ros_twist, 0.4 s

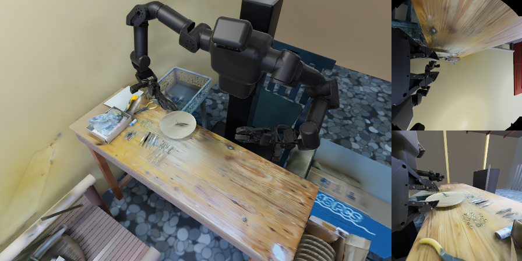R 200 -311 383, 31 89 -34, -11 -32 -94, 29. L 205 144 448, 46 -89 1, -1 0 100, 40. Camera 950 409 1343, -54 -37 -75, -56 83 0

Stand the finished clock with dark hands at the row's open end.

right_twist: {linear: {x: 0.000, y: -0.001, z: -0.017}, angular: {x: 0.00, y: 0.00, z: 0.00}}
right_gripper: {position: 0.029}
left_twist: {linear: {x: 0.000, y: 0.000, z: 0.000}, angular: {x: 0.00, y: 0.00, z: 0.00}}
left_gripper: {position: 0.040}
